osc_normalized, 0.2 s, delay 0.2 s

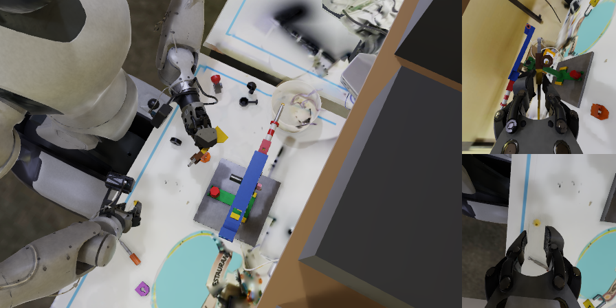R 178 -205 57, -9 49 -86, 99 17 0, 33. L 303 14 173, 72 -69 0, -34 -36 -87, 12. Camera 508 -254 1199, -13 26 -96, 90 44 0

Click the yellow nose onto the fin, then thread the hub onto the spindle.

[-0.006, 0.023, -0.042, 0.000, 0.000, 0.000, 0.44, 0.000, 0.000, 0.000, 0.000, 0.000, 0.000, 1.00]
